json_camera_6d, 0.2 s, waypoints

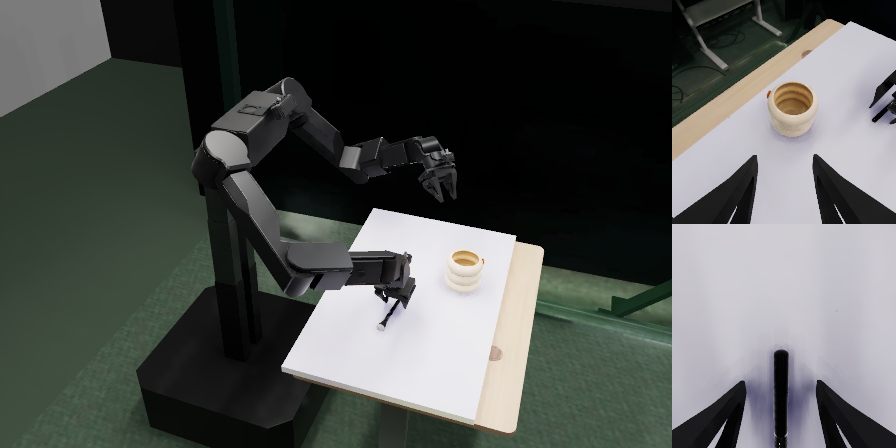R 172 223 1841, 12 70 71, 90 23 -38, 55. L 334 -81 1925, 33 91 -26, -91 24 -34, 42. Base. Camera 1242, 0 -83 -56
{"right": {"position": [0.172, 0.223, 1.841], "rotation": [0.428, -0.678, 0.597, 0.896, 0.233, -0.377], "gripper": 0.055}, "left": {"position": [0.334, -0.081, 1.925], "rotation": [0.250, -0.349, -0.903, -0.908, 0.238, -0.344], "gripper": 0.042}, "base": [0.000, 0.000, 0.000]}

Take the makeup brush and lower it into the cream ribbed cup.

{"right": {"position": [0.173, 0.227, 1.844], "rotation": [0.427, -0.678, 0.598, 0.897, 0.233, -0.376], "gripper": 0.056}, "left": {"position": [0.334, -0.081, 1.925], "rotation": [0.250, -0.349, -0.903, -0.908, 0.238, -0.344], "gripper": 0.044}, "base": [0.000, 0.000, -0.001]}
